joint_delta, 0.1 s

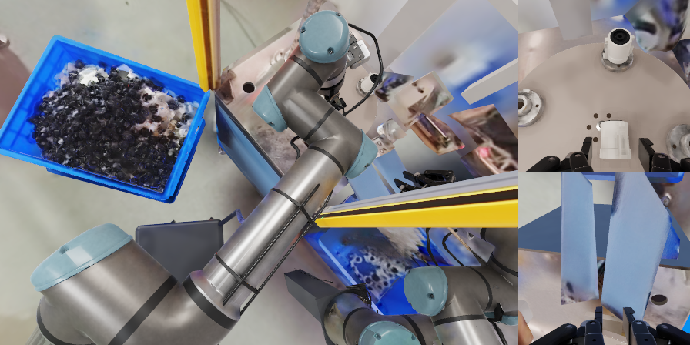R joints -104 -64 -143 -30 102 -40, 356 -510 809, 56 8 -83, -43 88 -21, 25. L joints 35 -33 33 -113 -100 201, 619 -379 805, 8 -42 -90, -98 -21 0, 52. Camera 349 -40 1422, 17 -17 -97, -24 -96 13

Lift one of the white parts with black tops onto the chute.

R500500500500500500499 L495514513475508493499
